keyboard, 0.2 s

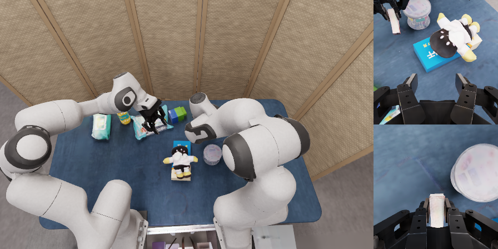R 116 1058 526, 20 98 -4, -27 1 -96, 20. L -129 978 529, 47 82 -33, -52 -5 -85, 58. Camera 1158, 0 87 49, 100 -1 0

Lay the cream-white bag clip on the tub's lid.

R> d8 r6 s22 x20
